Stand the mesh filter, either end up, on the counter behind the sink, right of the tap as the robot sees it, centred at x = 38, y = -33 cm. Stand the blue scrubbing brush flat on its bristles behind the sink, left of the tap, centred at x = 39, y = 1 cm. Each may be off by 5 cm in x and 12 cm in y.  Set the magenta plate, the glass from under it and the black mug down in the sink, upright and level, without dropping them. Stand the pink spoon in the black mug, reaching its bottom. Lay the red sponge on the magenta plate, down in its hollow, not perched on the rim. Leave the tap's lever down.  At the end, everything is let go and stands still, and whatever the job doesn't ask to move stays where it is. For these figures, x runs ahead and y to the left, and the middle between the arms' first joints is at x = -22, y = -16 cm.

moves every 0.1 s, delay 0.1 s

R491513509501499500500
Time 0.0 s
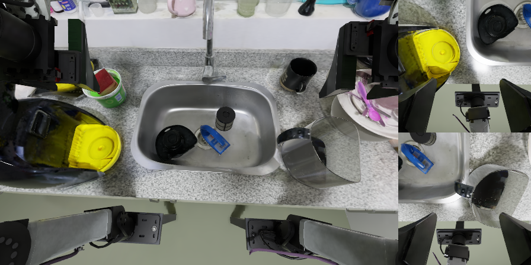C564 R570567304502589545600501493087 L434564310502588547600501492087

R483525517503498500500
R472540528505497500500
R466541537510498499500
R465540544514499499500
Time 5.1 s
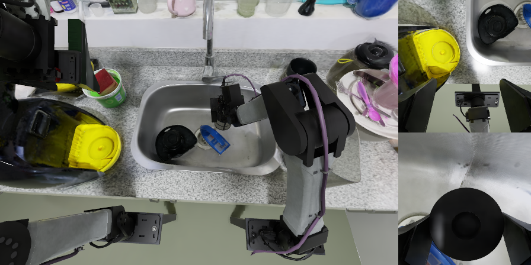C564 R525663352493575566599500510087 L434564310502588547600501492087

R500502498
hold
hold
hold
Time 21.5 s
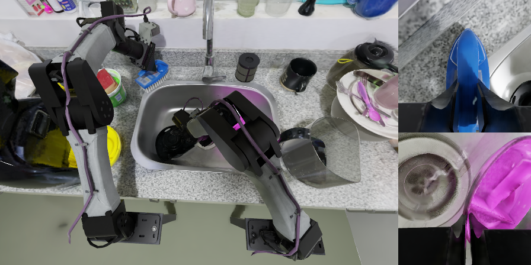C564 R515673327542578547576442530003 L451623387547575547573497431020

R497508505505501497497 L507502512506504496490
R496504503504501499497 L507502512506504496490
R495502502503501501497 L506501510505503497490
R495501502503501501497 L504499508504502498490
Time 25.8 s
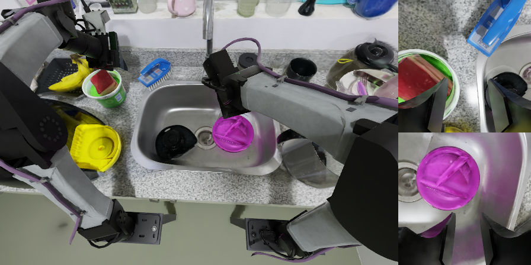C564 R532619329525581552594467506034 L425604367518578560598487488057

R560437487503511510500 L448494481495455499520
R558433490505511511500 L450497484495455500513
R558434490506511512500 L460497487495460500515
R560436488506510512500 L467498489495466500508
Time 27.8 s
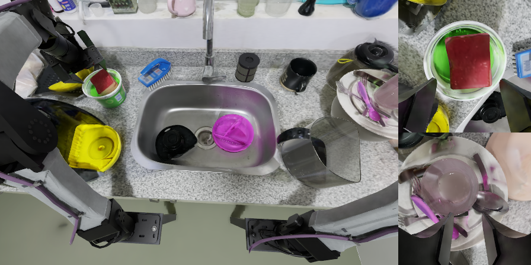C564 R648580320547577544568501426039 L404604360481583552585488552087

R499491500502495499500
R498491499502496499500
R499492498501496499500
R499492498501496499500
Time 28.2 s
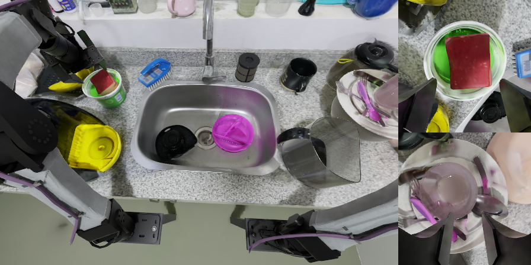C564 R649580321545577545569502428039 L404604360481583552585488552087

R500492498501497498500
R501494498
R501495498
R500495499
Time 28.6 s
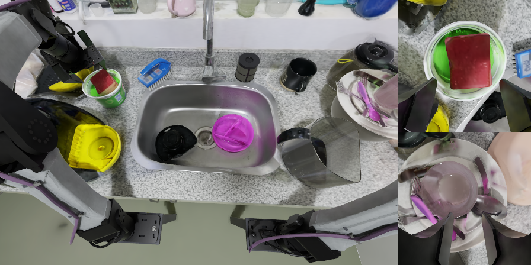C564 R649579321544577547571501430039 L404604360481583552585488552087

R500495499
R499495500
R499495500
R499496500
R500496500
R500496500
R500496500
R500497500
R500498500
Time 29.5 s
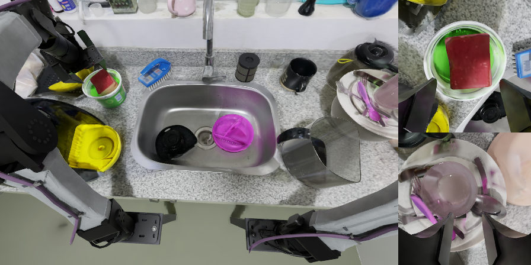C564 R649579321545576547572501430039 L404604360481583552585488552087

hold
hold
R501502501
R501502501
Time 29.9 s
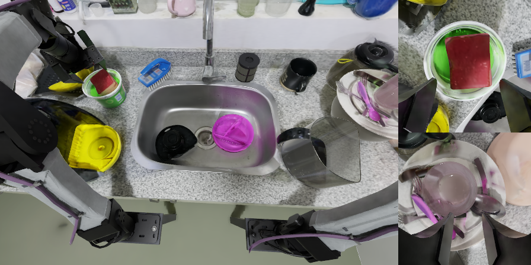C564 R649578320545576547572501430039 L404604360481583552585488552087

R501502501
R501502501
R511510505
R521518510
R527525513500500500493
R530532515500500501493
R524534514500500501493
R518531513
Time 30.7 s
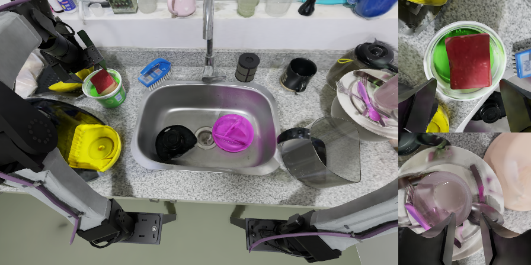C564 R654582322546576547570501429033 L404604360481583552585488552087

R513528512501499500495
R511532510
R508526508
R507519507
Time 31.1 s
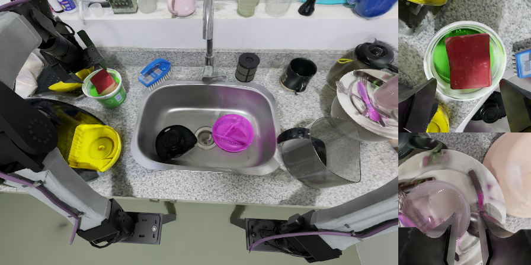C564 R657587324546575547570501429028 L404604360481583552585488552087

R506514506
R505514505
R504515504
R503515503
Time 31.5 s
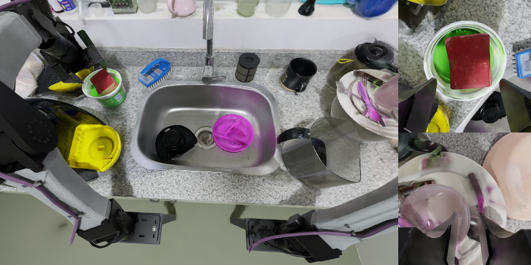C564 R658588325547574548570501429027 L404604360481583552585488552087

R503515503498499502500
R502515502498499502500
R502512501
R501504500
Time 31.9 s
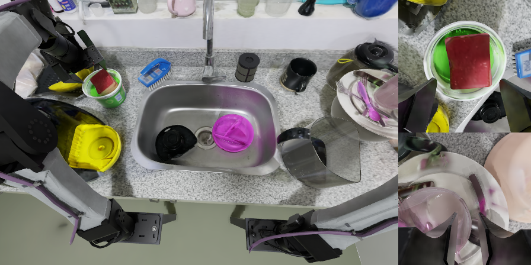C564 R658592326545575547571502429027 L404604360481583552585488552087

hold
R500498499
R500498499
R500498499
R499498499
R499498499
hold
R499497500
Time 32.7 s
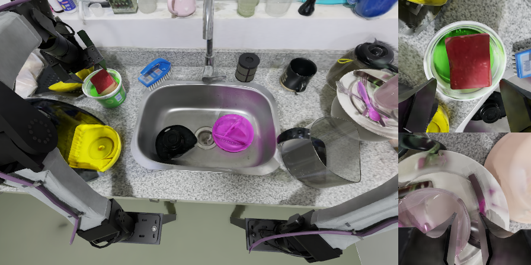C564 R659593326545576547571501430027 L404604360481583552585488552087

R499497500
R500497500
R499497500
R499497500
R500497500
R500497500
R500497500
R500497500500500500472 L504512504500496500500
R500497500500500500472 L509525508500492500500
R499486499500500500488 L508535508499489500500
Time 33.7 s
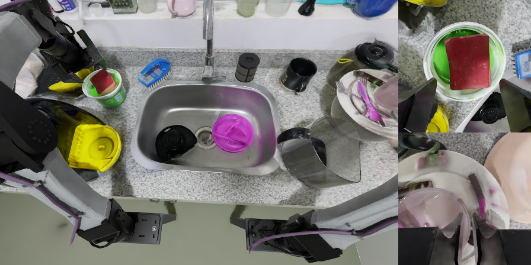C564 R658593326545576548571502430009 L404604361480582553584487552087

R498477496499500500495 L509546506497487500500
R498468494499501499495 L504545503496489500500
R498464493500501498495 L500540501497491500500
R495464490501502497495 L494533498498493500500
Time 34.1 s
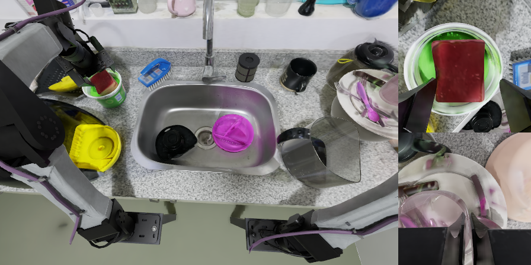C564 R658586326544575549572502431006 L407612364476582551580487559087

R493466488502502497495 L492532497498494500500
R483470488502501498495 L493529496498496500500
R474464488503500496495 L497527496497497499500
R450460491504497495495 L499526496497498499500
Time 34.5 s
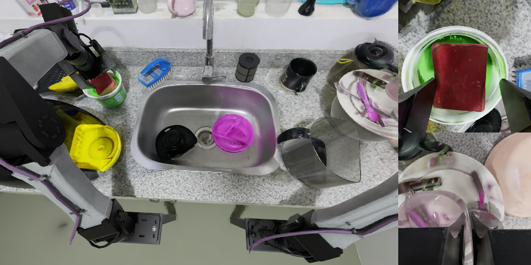C564 R655581324544576549572502431006 L406615365473581552578487561087

R431458494505494495495 L500525495496498498500
R417461504506492494495 L500525494496498498500
R415466514508491493495 L500525494496498498500
R419479517507486495495 L501524494496498498500
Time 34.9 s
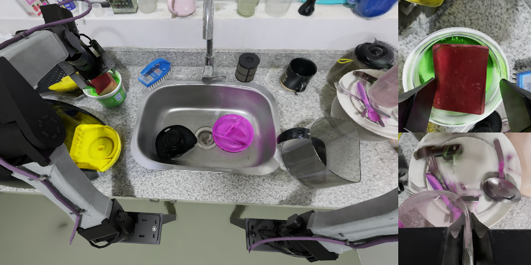C564 R633576320538578550578502438006 L405615366472581552578488562087

R424490517506482496495 L502523494496499497500
R427498517506479497495 L503522494496499497500
R426503518506476497495 L504522494496499496500
R424506519507474497495 L505522494496500496500
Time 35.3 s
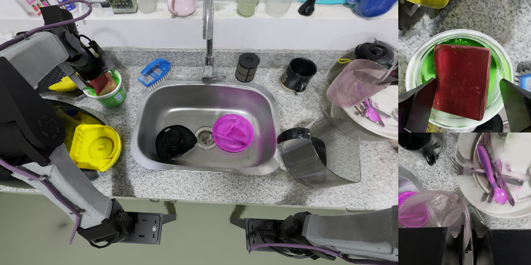C564 R606579323526579555590501455006 L404616365470580552577489563087

R423507519508473498495 L506520495496500496500
R424514515509472498495 L508518495496500496500
R426519512510471499495 L509514495496501496500
R428524509510472499495 L506503497
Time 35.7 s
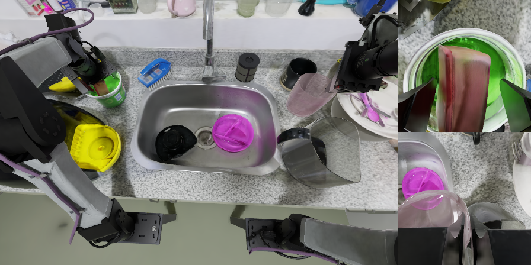C564 R581589324509581558599502483006 L404621365471582549576488564087

R430526509511473500495 L504497497
R430527510511473501495 L501497496
R430528510511473501495 L501497496
R429528510512472502495 L501497496
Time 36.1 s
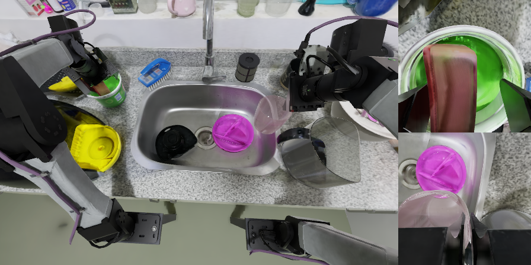C564 R559605322491582557599502511006 L405622365473583549576487564087

R428528510512471503495 L501497497
R429531511511476503495 L500497497
R428534512510482504495 L499497497
R429541512509487504495 L499497497
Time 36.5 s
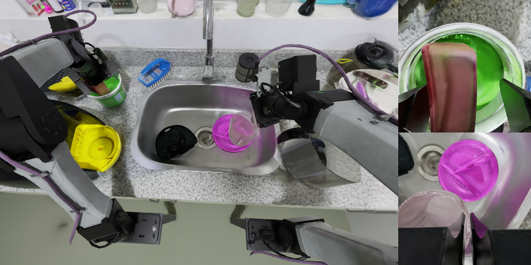C564 R538620320475580554592502539006 L405622365473583549576488563087

R431545511508491504495 L499497498
R442539514508496504495 L499496498
R451533517509498504495 L499496499
R467526519509502504495 L499496499
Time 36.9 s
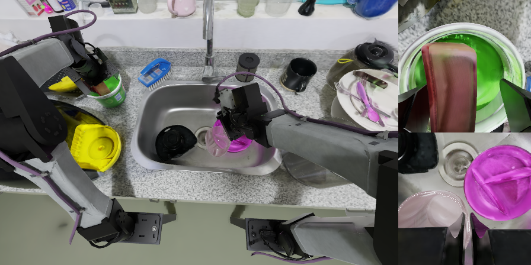C564 R520636317467581548585503553006 L405622365473583549576488563087

R478526518509504504495 L500497499
R487515515507505504495 L500496499
R491505513506504504495 L500496499
R491495512506504504495 L499496499
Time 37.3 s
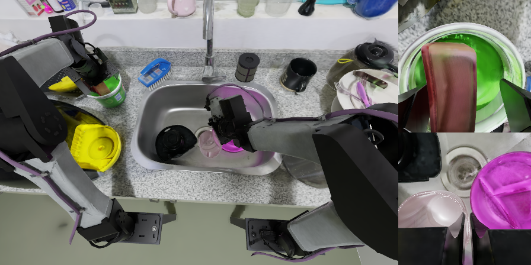C564 R513647319466580550584502554006 L405622364473583549576488563087

R491493511506503504495 L499497500
R492495508504503503495 L499496501
R493496506503503503495 L499496501
R494497505503502502495 L499497502
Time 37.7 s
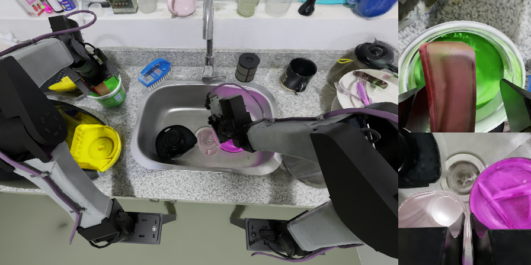C564 R512646321465577553585501553006 L405622364473584548576488563087

R496498503502502502495 L499496502
R498500502 L499497502
L499497502
R501502499 L499497503
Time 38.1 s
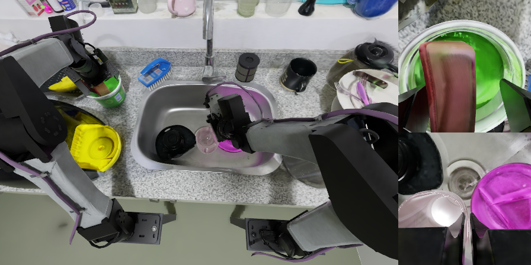C564 R511645322465575556586502552006 L405622364473584548576488563087

R501502499 L499497503
L499498502
L499498502
L499498502
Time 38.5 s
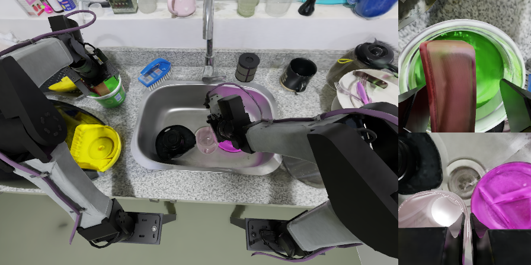C564 R511646322465575556586502551006 L405622363473584548576488563087

L500498502
L500498502
L499498502
L499498502
L499498502
L500498502
L499498502
L499498502
L499499502
L500499502
R499506501 L494491498498499504500
R498513502498500500495 L488483495495498508500
R498522502 L481483490493497509485
R498526501 L477491485491496509485
R497523503 L483504482490497506471
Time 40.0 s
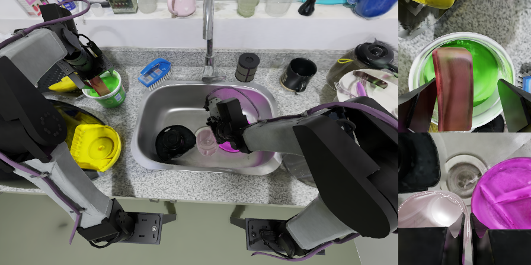C564 R511652322466578553586502551006 L402615365468582548576492564077

R497519504 L489510484491497503479
R497515504503500502495 L492511487493498502464
R497512504503500502495 L494510491495498501475
R498510502 L494509493496498501485
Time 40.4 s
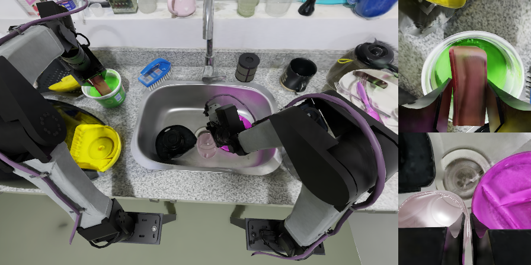C564 R511659321466578553586502551006 L401614363465583545576497565039

R499508499 L494509493496498501493
R502511493 L499494493496499501494
R505515489 L504478494496500501494
R505516488497500499521 L508463494497501500504
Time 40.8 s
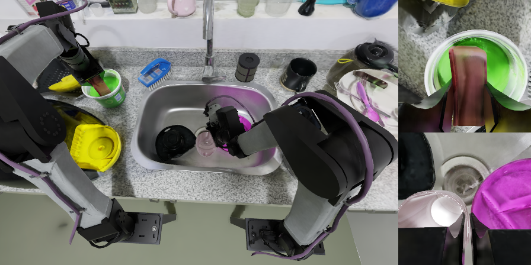C564 R510660323464574557586502551006 L400613361465583543576499565035

R505516487495500498521 L512455493
R506516486494500497517 L528471480497511500500
R506512487494500497500 L546486468496521500500
R505496488494500497500 L567497458496532499500
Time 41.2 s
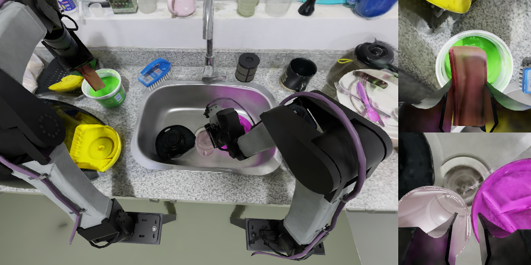C564 R510661323464573558586502551025 L402601359464583544577500563035

R505482488494500497500 L578501459499539498500
R508467489495500497500 L581503465502543497500
R509453493496500498500 L581504470505544497500
R520447496496506498500 L583506476505544497500
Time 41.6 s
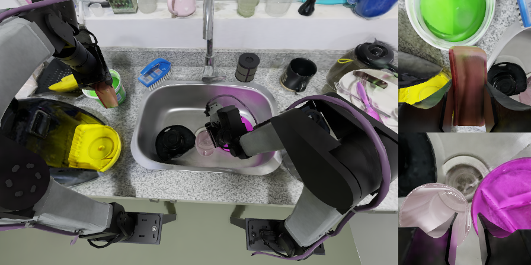C564 R511655322464573558586502551026 L424600341481586547595503533035

R531447497493511496500 L585508478505544497500
R544442501493516496500 L587510486506544499500
R552437503492520496500 L587513489508543502500
R559437500491521495500 L588516497510542505500
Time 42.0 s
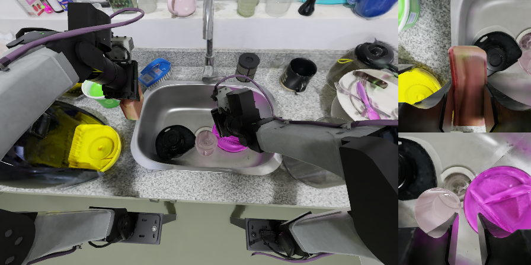C564 R517636326468572562590502544026 L448602331502585552599504489034

R562439496490522494500 L589517502511541506500
R566444490489520494500 L589517507512540507500
R569448486488518495500 L587520510512538507500
R573452482487516496500 L586527511511537509500
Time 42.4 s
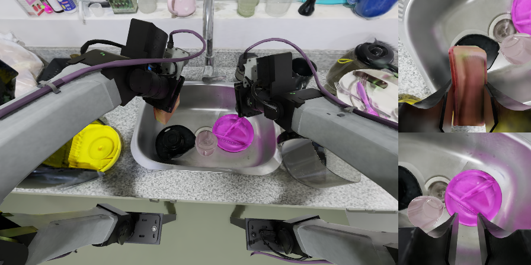C564 R534614331482572567597502525026 L477605328520582554584513448034

R574454479488513496500 L585530511510537510500
R573456476488510497500 L582528513512538510500
R569456474488506498500 L580523517514539508500
R567459476488505499500 L575526521517534505500
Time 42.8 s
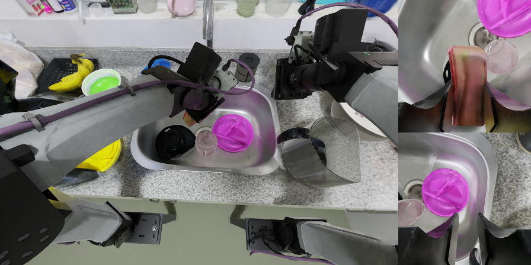C564 R559598332497575566600500504026 L501615327531583547555525420034

R566466479488505500500 L573532521518529503500
R567485484485501501500 L568544521520526502500
R568497488484497502500 L564549523522524501500
R567507494484493503500 L558553525523523499500
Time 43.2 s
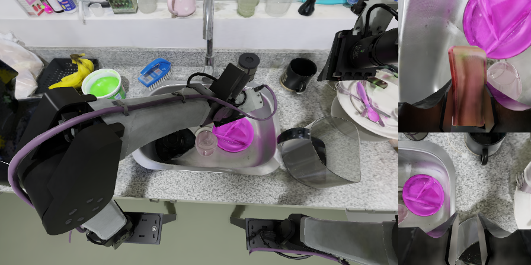C564 R585585333506577564600498493026 L520627330539579547527539412034

R564512498486491504500 L552557524523523499500
R558517498487490504507 L541556517522519500500
R554519496489490504507 L534552511521516499500
R540520489490491504515 L525546504521511498500
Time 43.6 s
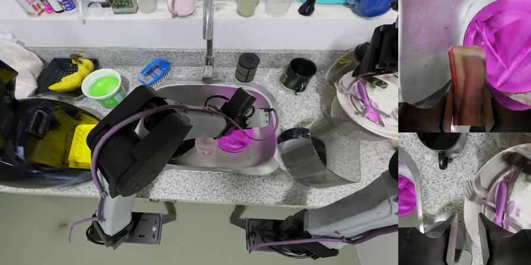C564 R612587338506582558600497494030 L532645336546572552508555417034

R528520484492493505512 L519544501521507497500
R508514482493494505507 L513538499517504497500
R496506485495494505500 L509533499513503496500
R491501488496495505500 L507525500510502496500
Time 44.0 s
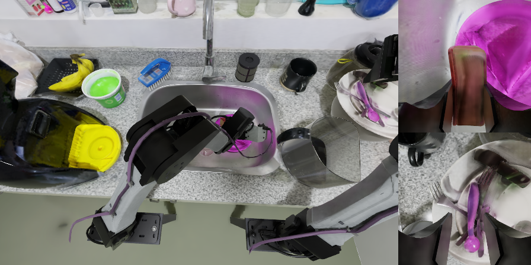C564 R624593337505584554600497496043 L535657336549566558501566425034

R490500489496496505500 L506523500507501495500
R491500489496497505500 L504520496505501496500
R491502489496497505500 L504516495503501497500
R492504489496497505500 L504510494502502497500
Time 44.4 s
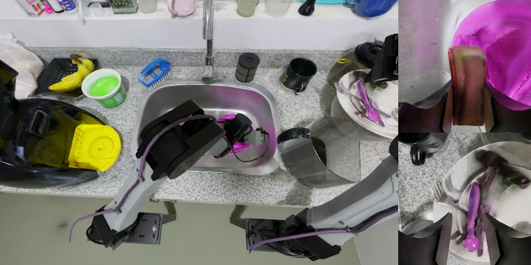C564 R624592337503584555600497499043 L536663338550561562502571429034

R494505490495499504500 L504509494502502498500
R496504492496500503500 L504510493502502498500
R498502495 L503511493501502498500
R498501497 L502511493
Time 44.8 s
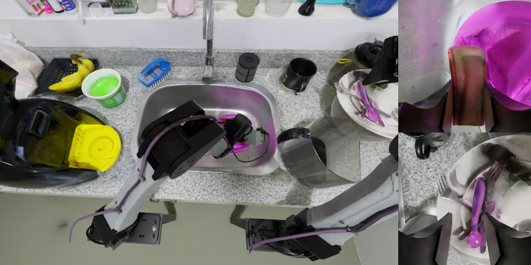C564 R622593335499585552600500501043 L537663338550559563502572430034

L500508494
L501503497
L502499499
L503498500
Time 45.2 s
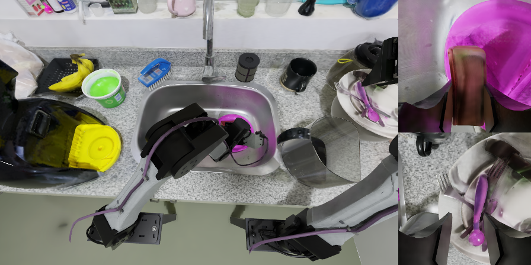C564 R622593334498586551600501501043 L537665337551559562502572430034

hold
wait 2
R501501503
R501502506500502500500
R501503508
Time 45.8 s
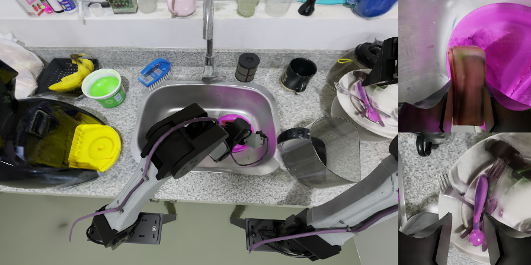C564 R622593334499586551600501501043 L537665337552558563503572431034

R503505508499504500493
R504506507498506500493
R505505506498507500495
R506505505498507499495
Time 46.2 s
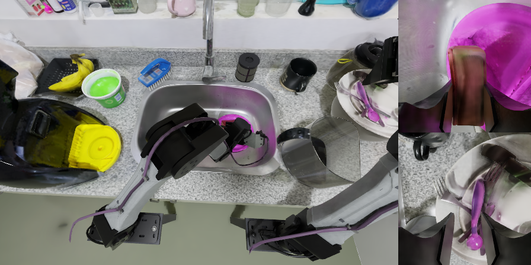C564 R623594336499586551600502499037 L537665337552558563503572431034

R506506504497508499500
R506506504497507499500
R506507504497508499500
R504508503497508499500
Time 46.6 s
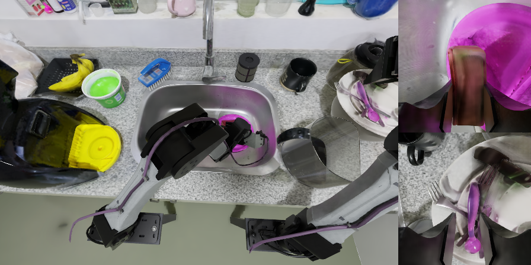C564 R625595338502586551600502494033 L537665337552558563503572431034

R505508501497507499500
R506509501498506499500
R507510501498505499500
R508510501498504499500
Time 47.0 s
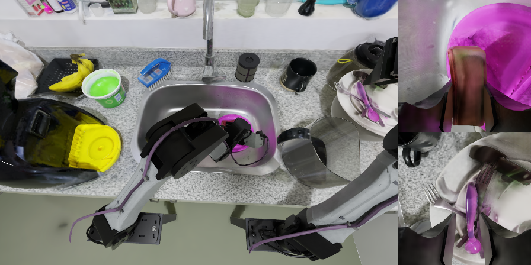C564 R626596337503587549599502490033 L537665337552558563503572431034

R506513502498503499494
R506515502499503498494
R505513502499503498500
R505513501499503498500
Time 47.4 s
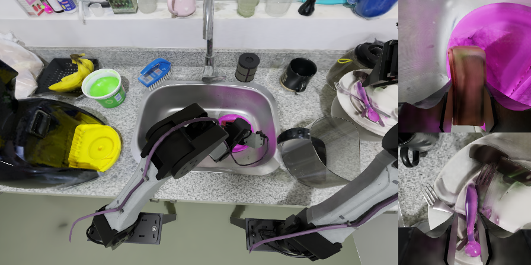C564 R626599337502588548599503490027 L537665337552558563502572431034

R506506503501503496500
R506507503501503496500
R505505502501503496500
R505500502502503496500
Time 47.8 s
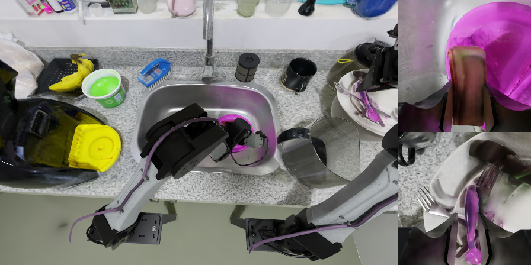C564 R626603337501589546599504490027 L537665336552559563502572431034

R505499502502503496500
R504498501502503496500
R504498501502503496500
R504496501502503496500
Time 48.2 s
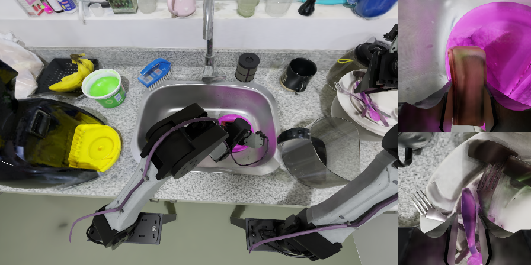C564 R626607338501589546599504490027 L537665336552559562502572431034

R504492501503503495500
R504491501503503496500
R503491500502503496500
R503491500502503496500
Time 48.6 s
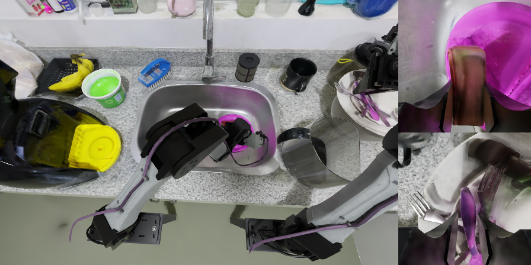C564 R626607338501589546599504490027 L537665336552559562502572431034

R503491500502503496500
R503491500502502496500
R503491501502502497500
R502492501502501498500
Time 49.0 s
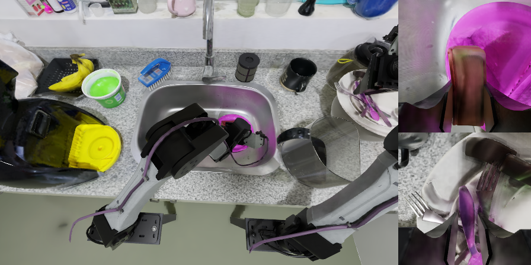C564 R627607338504588547599502488027 L537665336552559562502572431034

R500494501
R499498500
hold
hold
